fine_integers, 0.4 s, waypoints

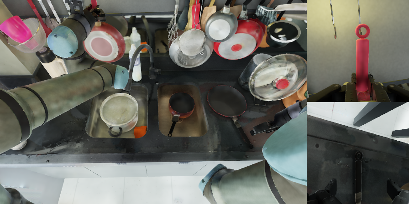R 345 -471 254, 4 26 -96, -22 94 25, 88. L 769 237 582, 99 -7 -15, -9 -99 -10, 22. Camera 73 3 922, 55 -1 -83, -2 -100 0
34528,-47118,25375,-3282,30333,3951,8754,76915,23701,58201,-23658,1995,-20330,2245

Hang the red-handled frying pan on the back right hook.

34547,-47116,25382,-3278,30338,3958,8760,78188,23715,58001,-23663,1973,-20357,0
